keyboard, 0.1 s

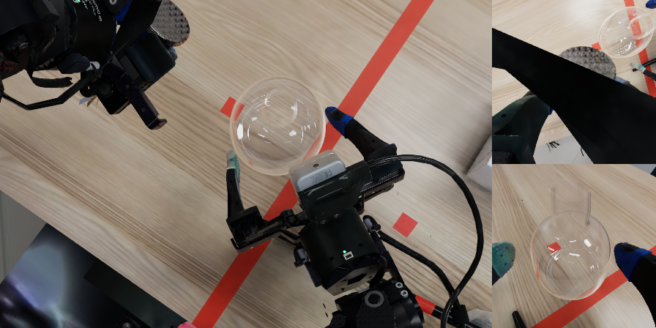R 34 733 151, -40 29 87, 91 0 41, 94. L -77 613 207, 36 90 25, 57 0 -82, 39. Camera 818, 0 99 17, 100 0 0

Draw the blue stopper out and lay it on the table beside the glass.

R> d7 r7 s15 L> a6 f14 w3 k3 q3 j3 x39
